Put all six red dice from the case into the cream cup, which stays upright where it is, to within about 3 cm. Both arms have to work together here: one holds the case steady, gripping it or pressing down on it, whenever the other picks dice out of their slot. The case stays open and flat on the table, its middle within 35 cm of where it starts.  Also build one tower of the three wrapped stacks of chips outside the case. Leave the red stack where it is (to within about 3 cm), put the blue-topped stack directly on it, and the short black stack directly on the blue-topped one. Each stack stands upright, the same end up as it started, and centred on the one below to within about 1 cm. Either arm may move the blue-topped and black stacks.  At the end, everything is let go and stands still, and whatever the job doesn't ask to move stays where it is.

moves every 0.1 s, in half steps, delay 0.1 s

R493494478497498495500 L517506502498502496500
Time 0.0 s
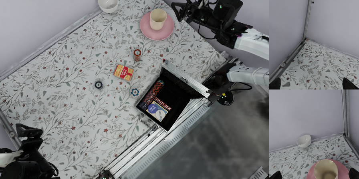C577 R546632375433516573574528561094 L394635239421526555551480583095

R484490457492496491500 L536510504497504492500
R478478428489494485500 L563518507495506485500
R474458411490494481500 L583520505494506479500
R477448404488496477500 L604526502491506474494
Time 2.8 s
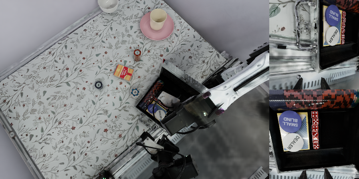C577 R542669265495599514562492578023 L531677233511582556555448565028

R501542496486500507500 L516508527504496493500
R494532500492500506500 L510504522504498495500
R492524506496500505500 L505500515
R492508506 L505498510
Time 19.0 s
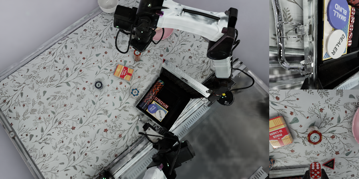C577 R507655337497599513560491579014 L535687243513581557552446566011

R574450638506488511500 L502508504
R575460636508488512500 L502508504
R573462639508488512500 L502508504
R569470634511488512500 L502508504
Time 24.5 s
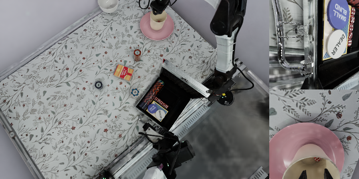C577 R528668393488597520557490581023 L535687243513581557552446566011

R483400401493500496500 L502508504
R465424366493500496500 L502508504
R452436345494502495500 L502508504
R444442333497506497500 L502508504
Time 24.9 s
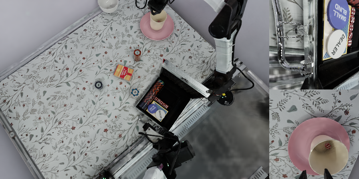C577 R523658381490598516555492583023 L535687243513581557552446566011

R445452328497508497500 L502508504
R451464333500510497500 L502508504
R458474337500512497500 L502508504
R461482340501514498500 L502508504
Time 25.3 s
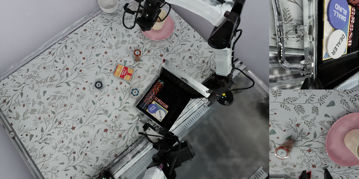C577 R508655352490599513552495585023 L535687243513581557552446566011

R464486340501514498500 L502508504
R467488342503514500500 L502508504
R469492343503514500500 L502508504
R476498344504516501500 L502508504
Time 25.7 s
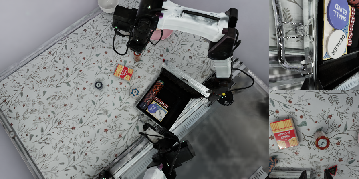C577 R501656328490599511552496585023 L535687243513581557552446566011

R480504345504516501500 L502508504
R502508351504516501500 L502508504
R519508358504516501500 L502508504
R551512367504518501500 L502508504
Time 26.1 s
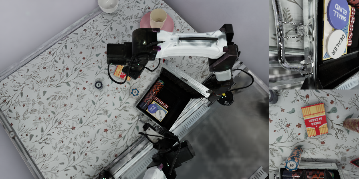C577 R498658302490599510553497585023 L535687243513581557552446566011

R576510373504518501500 L502508504
R601504386503518505500 L502508504
R610494394501518511500 L502508504
R623500413498518511500 L502508504
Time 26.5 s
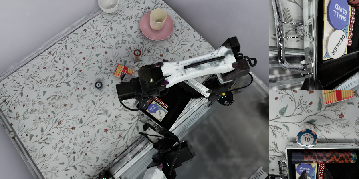C577 R513666279497599511555492583023 L535687243513581557552446566011

R628510425495518512500 L502508504
R618522446494516510500 L502508504
R605530458489514509500 L502508504
R568536477489512509500 L502508504
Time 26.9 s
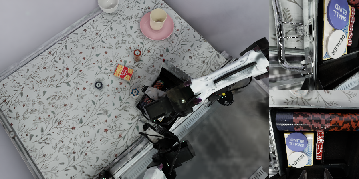C577 R532670270497599511557493582023 L535687243513581557552446566011

R543544487492512509500 L502508504
R518542494493508508500 L502508504
R505538497495506509500 L502508504
R497524495495504509500 L502508504
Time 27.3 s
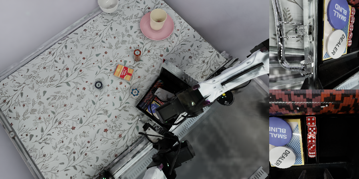C577 R541679270497600508561495579023 L535687243513581557552446566011

R494516498496502507500 L502508504
R494504498498502506500 L502508504
L502508504
R503494500 L502508504
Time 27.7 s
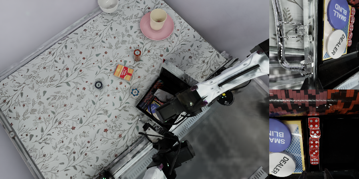C577 R540682269494600506561498579023 L535687243513581557552446566011

R506494500 L502508504
R507494501 L502508504
R509496502 L502508504
R507496504 L502508504
R507496504 L502508504
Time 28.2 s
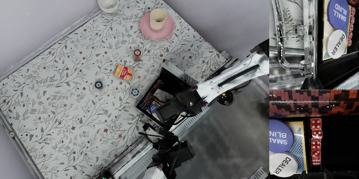C577 R539682269494600506561499579023 L535687243513581557552446566011

R505494504 L502508504
R503494503 L502508504
R500496503 L502508504
L502508504
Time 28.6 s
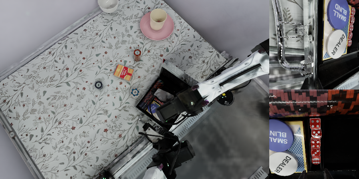C577 R539682269493600506562500579023 L535687243513581557552446566011

L502508504
L502508504
L502508504
L502508504
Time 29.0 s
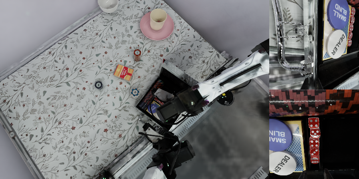C577 R540682269494600506562499579023 L535687243513581557552446566011

L502508504
R499512502 L502508504
R500522503 L502508504
R500528503 L502508504
R502532501 L502508504
R494528498 L502508504
R491530498 L502508504
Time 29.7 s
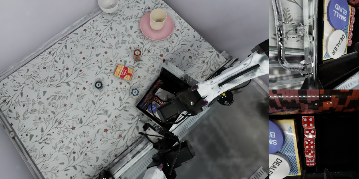C577 R541684270495600507562498579023 L535687243513581557552446566011

R493532496 L502508504
R494538498 L502508504
R496532499 L502508504
R494526498 L502508504
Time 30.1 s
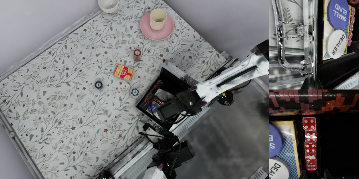C577 R541686270494600506562499579023 L535687243513581557552446566011

R494518498 L502508504
R494516498 L502508504
R496518499 L502508504
R497518500 L502508504
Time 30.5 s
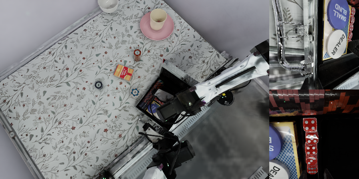C577 R541687270494600506562499579023 L535687243513581557552446566011

R497516500 L502508504
R500510500 L502508504
R500506500 L502508504
R500506500 L502508504
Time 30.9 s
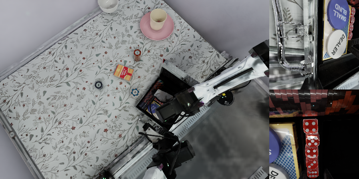C577 R540688270494600506562499579023 L535687243513581557552446566011

R500506500 L502508504
R500506500 L502508504
R500506500 L502508504
R500506500 L502508504
R500506500 L502508504
R500506500 L502508504
R500506500 L502508504
R500506500 L502508504
R500504500502500501492 L502508504
R500504500502500501492 L502508504
R502504501500500500489 L502508504
R503504503501500498494 L502508504
R504504501 L502508504
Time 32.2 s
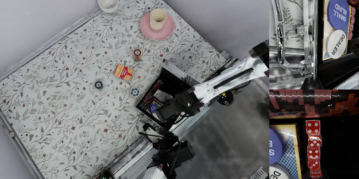C577 R540688270493600506562500579014 L535687243513581557552446566011

R504504501 L502508504
R504504501 L502508504
R504496501500500497505 L502508504
R506488500 L502508504
R506470500 L502508504
R503452500 L502508504
R494422498 L502508504
R483394496 L502508504
R457380495502498501500 L502508504
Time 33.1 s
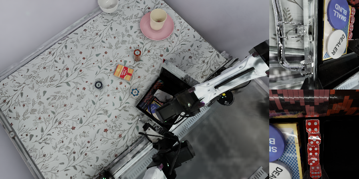C577 R539685269493600507562499579014 L535687243513581557552446566011

R443380498 L502508504
R414392513507496498500 L502508504
R394408530510496495500 L502508504
R390418553511492496500 L502508504
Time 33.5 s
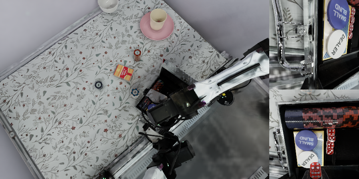C577 R524669267490599507562501578014 L535687243513581557552446566011

R399420568510490498500 L502508504
R418414598506486500500 L502508504
R428406617504486501500 L502508504
R444412642502484501500 L502508504
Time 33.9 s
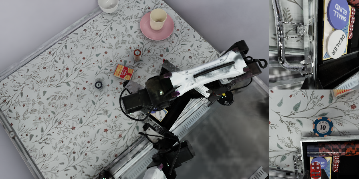C577 R506662276487599509562501579014 L535687243513581557552446566011

R454422651500484500500 L502508504
R483438654498482496500 L502508504
R502448650495482493500 L502508504
R533454648492482493500 L502508504
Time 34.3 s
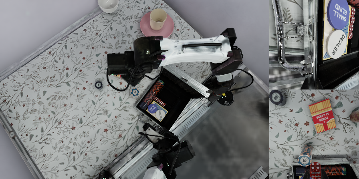C577 R496654301486598511561500579014 L535687243513581557552446566011

R550454647490482496500 L502508504
R564454646489482501500 L502508504
R573452645489482504500 L502508504
R581446639489484509500 L502508504
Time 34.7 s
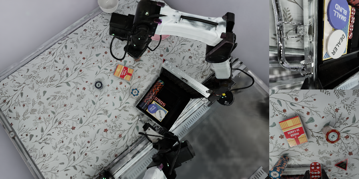C577 R501655328491599508560498580014 L535687243513581557552446566011

R579438635491482513500 L502508504
R582440629493482515500 L502508504
R579446629496482517500 L502508504
R580450627497484519500 L502508504
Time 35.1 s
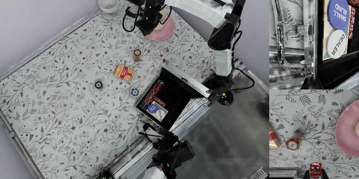C577 R514654354492600505560501580014 L535687243513581557552446566011

R579454629497484521500 L502508504
R571460625499484523500 L502508504
R561472622499484523500 L502508504
R542496589497482519500 L502508504
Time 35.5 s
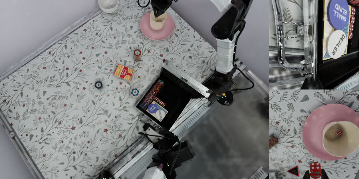C577 R528652378487599505561504579014 L535687243513581557552446566011

R526514562497482516500 L502508504
R503522527498484514500 L502508504
R485528514500486516500 L502508504
R477528502500488516500 L502508504
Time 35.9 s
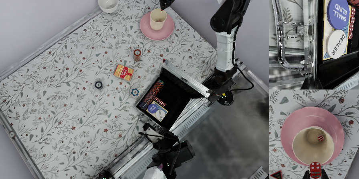C577 R535661389486599502558507581014 L535687243513581557552446566011

R475514505503492515500 L502508504
R473494503504494517500 L502508504
R476476503504494517500 L502508504
R482470500503494515500 L502508504
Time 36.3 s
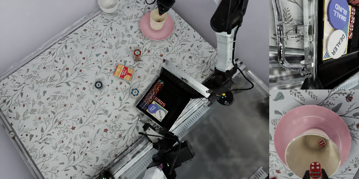C577 R534667390485599501557508582014 L535687243513581557552446566011

R485468495501494514500 L502508504
R487468494500496513500 L502508504
R488468492500496513500 L502508504
R490470494501496511500 L502508504
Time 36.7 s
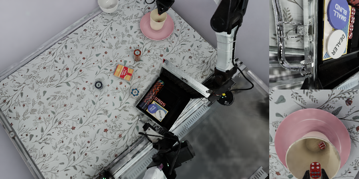C577 R533667390483599501556508582014 L535687243513581557552446566011

R491470495502496510500 L502508504
R494472498505498507500 L502508504
R497472500505500504500 L502508504
R499474502505500504500 L502508504
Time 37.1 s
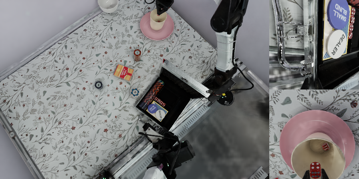C577 R532666389480598500554511583014 L535687243513581557552446566011

R500482503 L502508504
R503492500 L502508504
L502508504
L502508504
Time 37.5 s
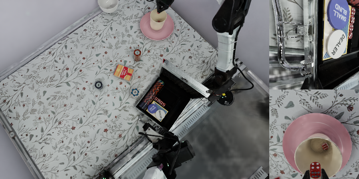C577 R531663389478598502554511584014 L535687243513581557552446566011

R501504498 L502508504
R501504498 L502508504
L502508504
L502508504
L502508504
L502508504
L502508504
L502508504
R497518503 L502508504
R496534505 L502508504
R490558505 L502508504
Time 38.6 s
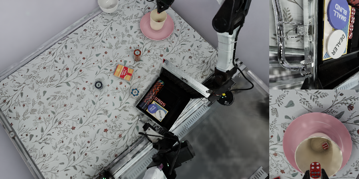C577 R532663389478598502554511584014 L535687243513581557552446566011

R486580504 L502508504
R483586507 L502508504
R477584509 L502508504
R477574509 L502508504
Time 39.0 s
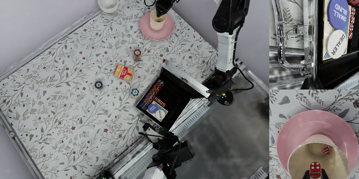C577 R531671389479598501554511584014 L535687243513581557552446566011

R479568506 L502508504
R486558504 L502508504
R490550502 L502508504
R494546500495504496514 L502508504
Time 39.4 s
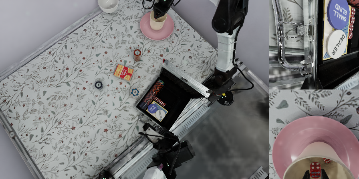C577 R529674390477597503553510584014 L535687243513581557552446566011

R497546497495504496509 L502508504
R498546496494504495506 L502508504
R498544496494502495500 L502508504
R500540494495502493500 L502508504
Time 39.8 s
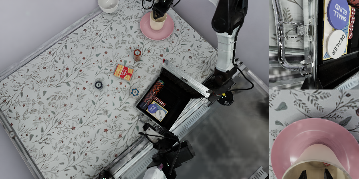C577 R529676391476597503553510584023 L535687243513581557552446566011

R501526496 L502508504
R500510497 L502508504
R500472503 L502508504
R503448505 L502508504
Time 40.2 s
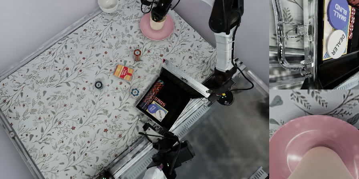C577 R528681389479598501554511583023 L535687243513581557552446566011

R505406504 L502508504
R507372501 L502508504
R506368481 L502508504
R511382457495500493500 L502508504
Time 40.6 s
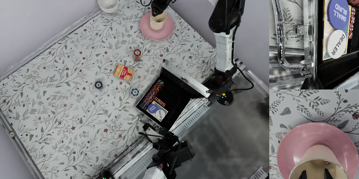C577 R526665393475597506554509584023 L535687243513581557552446566011

R504418422489500488500 L502508504
R493436398487500484500 L502508504
R470456366490502484500 L502508504
R455456347495504485500 L502508504
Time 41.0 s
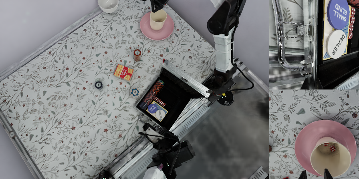C577 R523657383479598503553509584023 L535687243513581557552446566011

R447458332500506487500 L502508504
R448454328504508490500 L502508504
R454460333505510494500 L502508504
R457466341505514494500 L502508504
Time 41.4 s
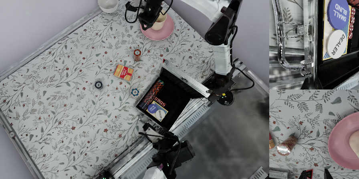C577 R509655353487599500550507586023 L535687243513581557552446566011

R462478345507514495500 L502508504
R461482347507516498500 L502508504
R467488345507516498500 L502508504
R470494345508516499500 L502508504
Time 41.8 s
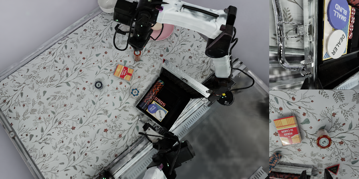C577 R501655329489599501551504586023 L535687243513581557552446566011

R483500348508516499500 L502508504
R493504352508516499500 L502508504
R521512360508518499500 L502508504
R543518368508518499500 L502508504
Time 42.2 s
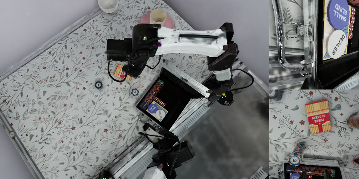C577 R498656301490599504552502586023 L535687243513581557552446566011

R576526381508520499500 L502508504
R591504391508520507500 L502508504
R613494410504520514500 L502508504
R622494423500518516500 L502508504
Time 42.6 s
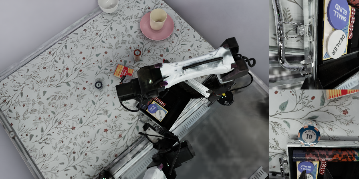C577 R511666279499600508554494584023 L535687243513581557552446566011

R623512450498518514500 L502508504
R610524468497516513500 L502508504
R574538488495514512500 L502508504
R547546498495512512500 L502508504
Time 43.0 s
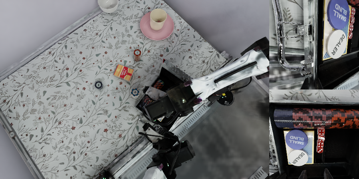C577 R535672270498600509558494581023 L535687243513581557552446566011

R513542503495510512500 L502508504
R498538506495506512500 L502508504
R489524504495502512500 L502508504
R488516505496502510500 L502508504
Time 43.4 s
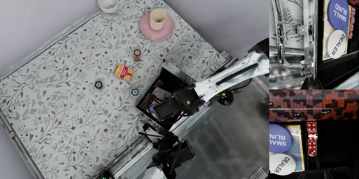C577 R538681271497600508561496579023 L535687243513581557552446566011

R489504504496500507500 L502508504
R492494503498500506500 L502508504
R496490505 L502508504
R499490507 L502508504
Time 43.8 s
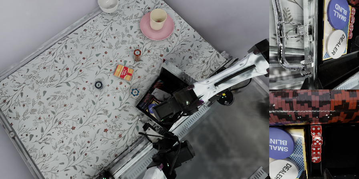C577 R537683270494600507561498579023 L535687243513581557552446566011

R502490507 L502508504
R503490508 L502508504
R503492508 L502508504
R503492508 L502508504
R502492507 L502508504
R503494505 L502508504
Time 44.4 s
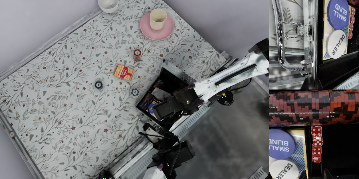C577 R537682270493600506562500579023 L535687243513581557552446566011

R503498503 L502508504
L502508504
L502508504
L502508504
